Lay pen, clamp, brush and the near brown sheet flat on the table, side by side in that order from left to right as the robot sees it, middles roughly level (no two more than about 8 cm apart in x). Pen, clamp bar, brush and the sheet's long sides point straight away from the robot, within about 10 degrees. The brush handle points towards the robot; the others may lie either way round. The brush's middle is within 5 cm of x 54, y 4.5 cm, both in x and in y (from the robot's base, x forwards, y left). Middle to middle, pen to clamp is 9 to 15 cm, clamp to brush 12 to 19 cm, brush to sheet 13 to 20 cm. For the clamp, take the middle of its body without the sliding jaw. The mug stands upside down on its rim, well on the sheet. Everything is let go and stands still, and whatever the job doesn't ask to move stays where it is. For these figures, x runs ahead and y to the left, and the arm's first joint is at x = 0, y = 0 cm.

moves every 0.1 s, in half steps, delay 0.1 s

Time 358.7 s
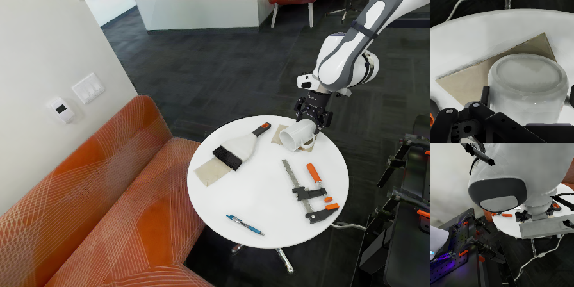C546 R558670408475596485551499414088e626517376

R501534510
R499528509
R497524508
R497520508
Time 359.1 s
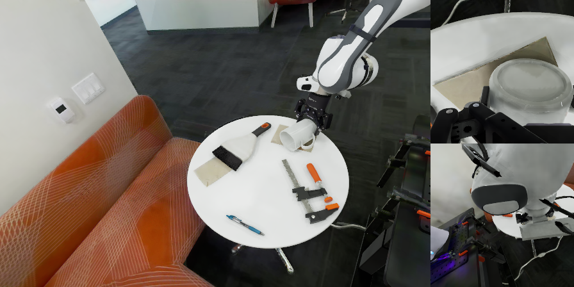C546 R558672408476596484552499414089e626518377

R496518509
R496518509
R497516508
R498512506
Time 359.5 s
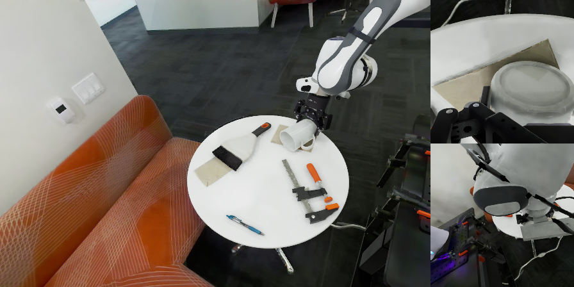C546 R558674409477596485553500415089e625519377

R500506504
R500500504
R500498504
R499496502
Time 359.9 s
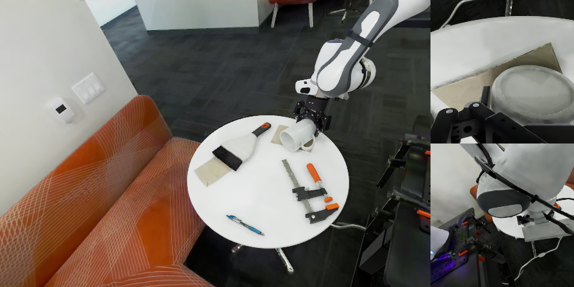C546 R558675409477596485554500416089e624520378

hold
hold
hold
hold
hold
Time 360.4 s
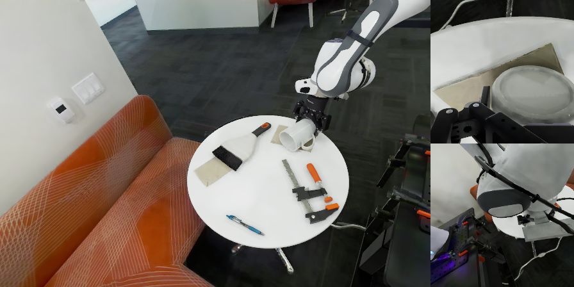C546 R558675410477596486553500415089e624520378

hold
hold
R501498498498500499460
R501498498498500499460
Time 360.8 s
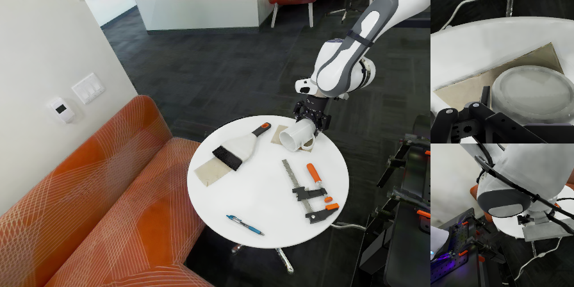C546 R558675410477596486553500415086e624520378

R501498498498500499460
R501498498500500500460
R501498498500500500460
hold
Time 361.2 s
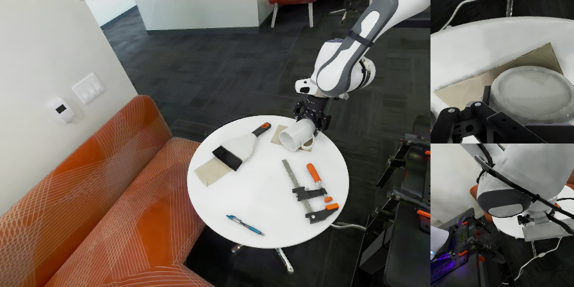C546 R558675410477596486553500415086e624519377

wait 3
R501468498
R501440498502498497490
R502420504513494487490
R505404503525488476490
R510406499533486467490
R510412495539484461490
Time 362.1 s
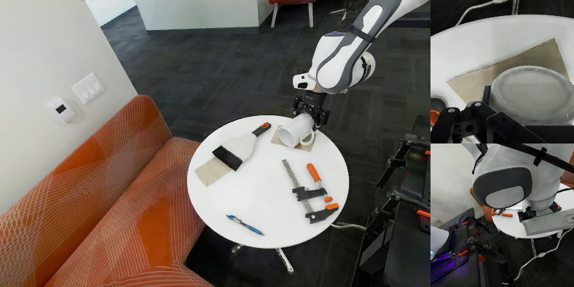C546 R557667413484599494557504418086e618513370

R508420495539486461490
R510426499541486462490
R512434503540486464490
R516440508540486464490
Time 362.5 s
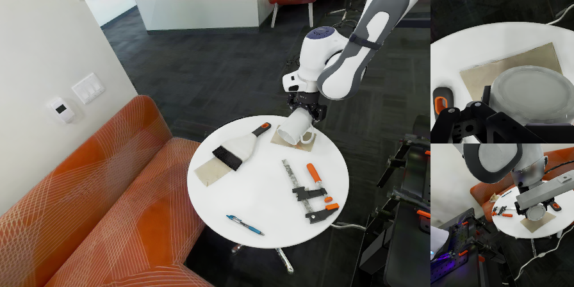C546 R555658413502599515565510425086e603505354

R515446510540488464490
R512448510540488464490
R510452511540488464490
R506454513540488464490
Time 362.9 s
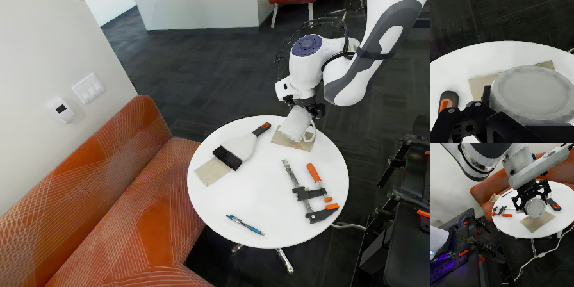C546 R555652413517592536572513432086e594503339

R502460518541488462490
R499466523543486463490
R494472527544486462490
R492476528544486462490
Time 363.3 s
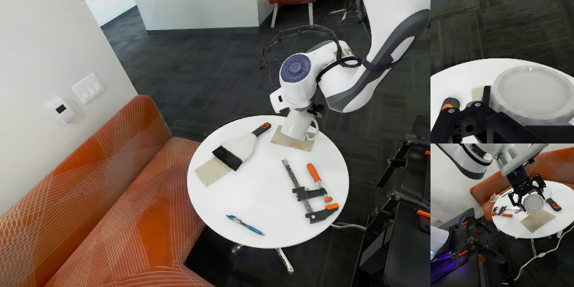C546 R555647412527581552578513439086e588504328

R489480528545486460490
R487482527547484461490
R485486526547484461490
R485488524548484459490
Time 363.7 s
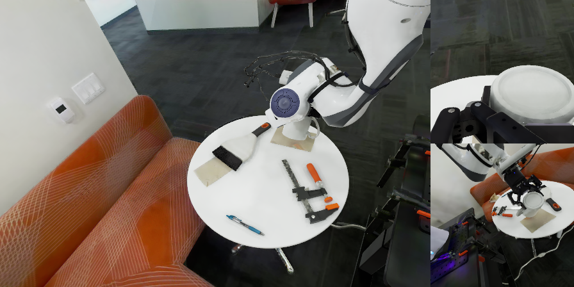C546 R553645412536561571585509449086e580511317

R483494522548484459490
R484500521549484460490
R484512521544486464490
R487520520538488470490
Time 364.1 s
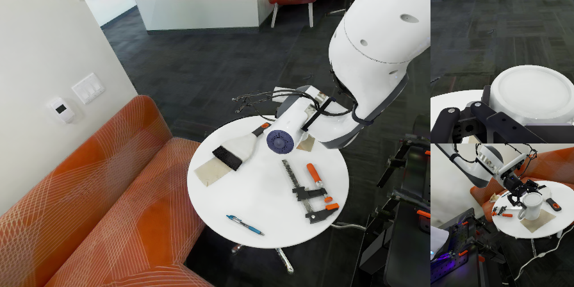C546 R551646412538539584590504457086e572522309

R491518521527492477490
R496516521520496484490
R499512521512500489490
R501510517508502491490
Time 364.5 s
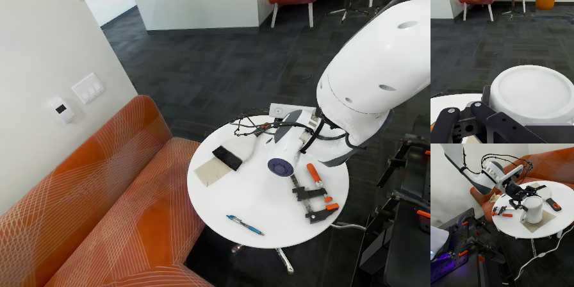C546 R549650412537528589592501461086e568532304

R503508514507504493490
R506510513506504494490
R510514511503504495490
R511516512503506495490
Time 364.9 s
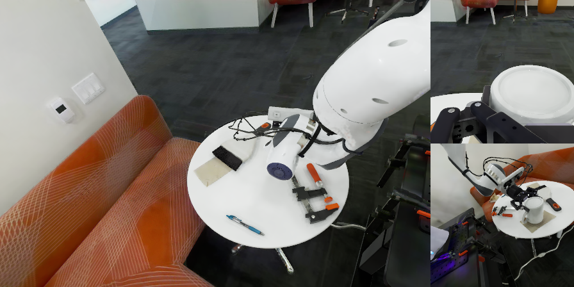C546 R548652413536527589593501462086e567535304

R512512510503506495490
R511506512503506495490
R512502510503506495490
R512500510503506495490
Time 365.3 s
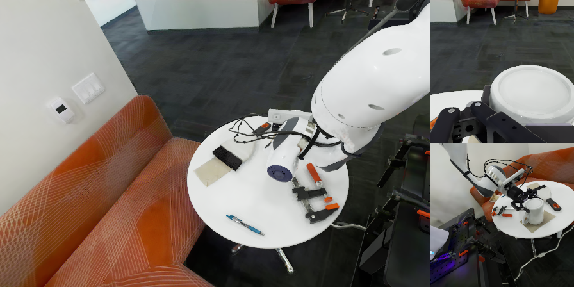C546 R548654413536526590593501463086e566537304

R514498511503506495490
R515498510502506494490
R513500509500506496490
R508500505
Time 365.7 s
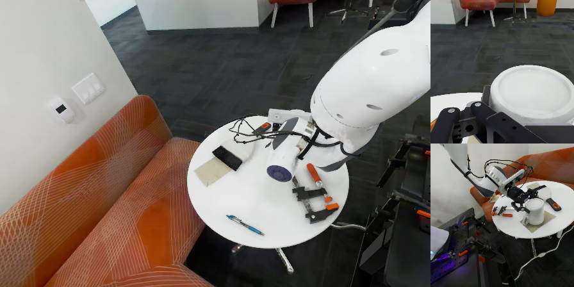C546 R550653414538525589592501461086e566537305

R502500504
hold
hold
hold
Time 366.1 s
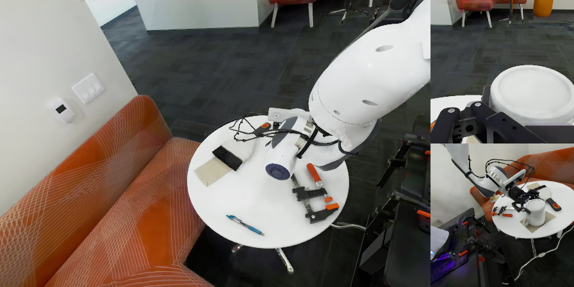C546 R550653415539525589592500460086e566537307

hold
hold
hold
hold
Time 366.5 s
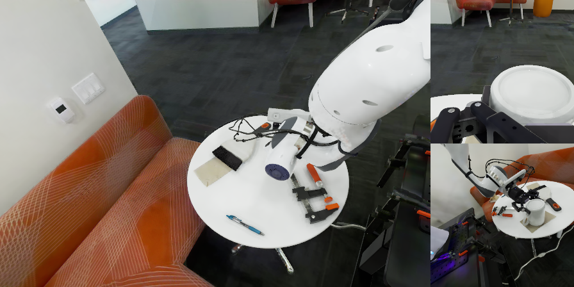C546 R550654414539525589592500460086e566537307

hold
R501498498500500500514
hold
hold
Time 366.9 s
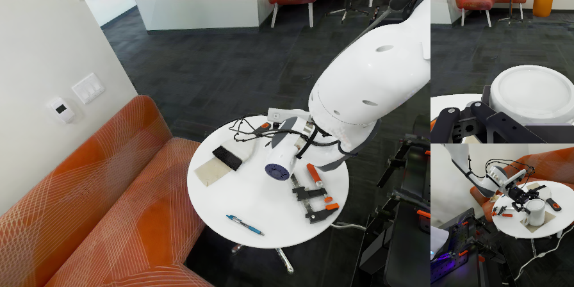C546 R550653414539525589592500460088e566537307

hold
R498504496
R499504497
R499504497
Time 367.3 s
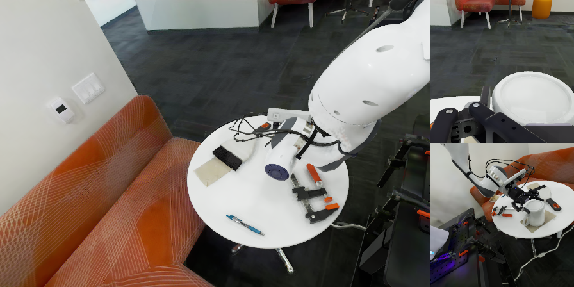C546 R550653414539524589592500460088e566536306

R499504497
R501504498
R501504498
R501472491
R501438484
R502436461491508511500
R506442439483516522500
R509464423476524530500
R514482416471526534500
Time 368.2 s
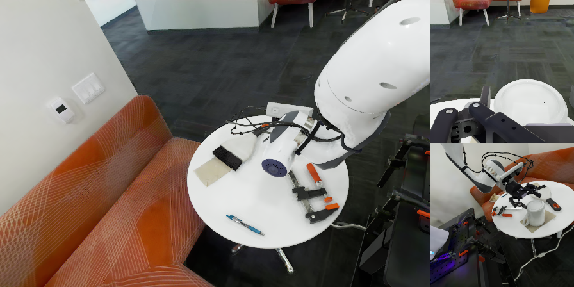C546 R548646410541529587590504456088e569529305

R516502413467528536500
R516514413466528538500
R514520416466530538500
R514520419468530539500
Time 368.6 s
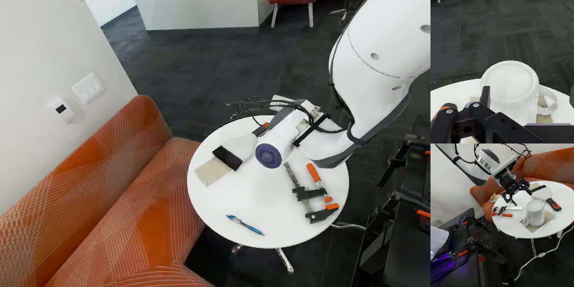C546 R548646396545549574581512443088e575517306

R512520419469532540500
R512518419471532541500
R511518417471532541500
R511518417471532541500
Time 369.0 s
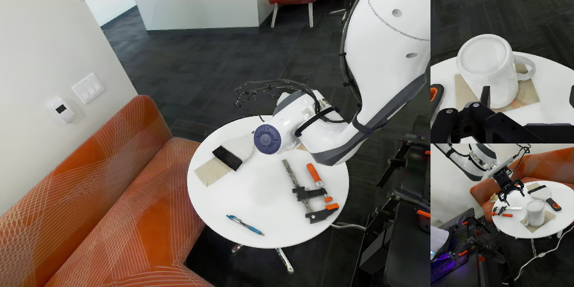C546 R548649385544567559570516430088e580510310

R512516415471532541500
R512514415471534541500
R512514415471534538500
R511512417471534538500
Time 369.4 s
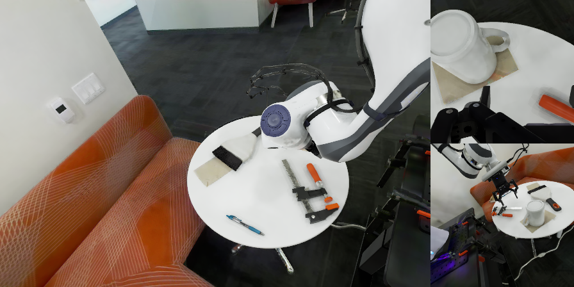C546 R548652375538581545558517420088e585504313

R511512417472534539500
R511512417472534539500
R511512417473534538500
R511510417472532536500
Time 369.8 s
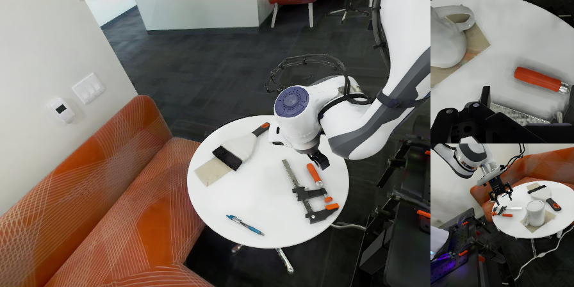C546 R548656362526593525540514409088e590499317

R510504440481524526500
R511502445482522524500
R508502451483520522500
R507504449481520521500
